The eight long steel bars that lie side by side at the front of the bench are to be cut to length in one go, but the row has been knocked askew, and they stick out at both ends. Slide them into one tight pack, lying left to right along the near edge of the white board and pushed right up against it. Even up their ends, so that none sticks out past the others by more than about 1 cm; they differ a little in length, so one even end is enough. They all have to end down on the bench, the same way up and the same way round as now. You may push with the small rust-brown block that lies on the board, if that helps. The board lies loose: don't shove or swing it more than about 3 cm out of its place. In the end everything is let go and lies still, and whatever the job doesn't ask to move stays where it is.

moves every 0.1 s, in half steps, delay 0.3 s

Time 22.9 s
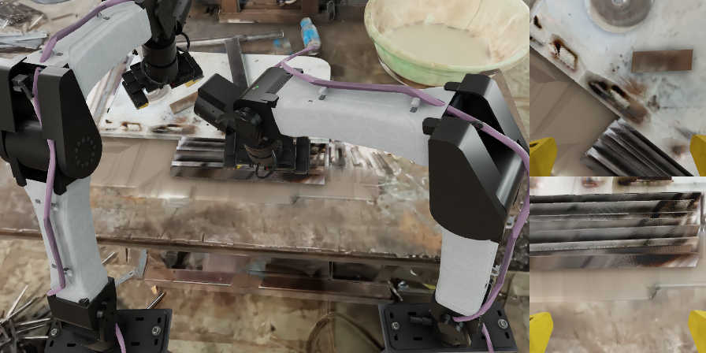C556 R498644355504592540600500491094 L442639398478592531582501557093

R498504501
hold
hold
hold
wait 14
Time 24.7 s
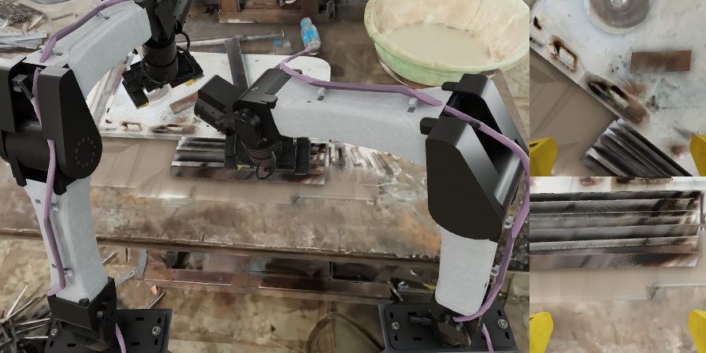C556 R498645355504592540600499491094 L442639398478592531582501557093

hold
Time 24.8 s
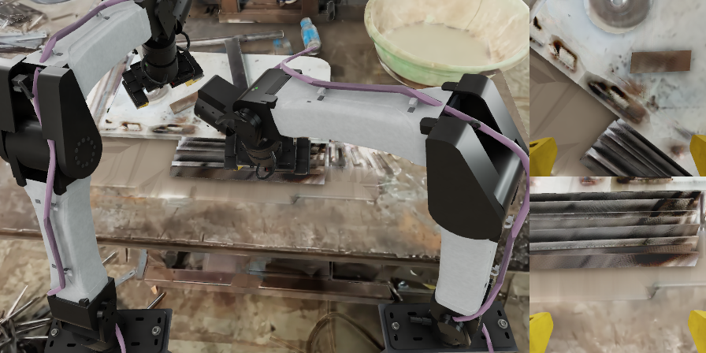C556 R498645355504592540600499491094 L442639398478592531582501557093

done
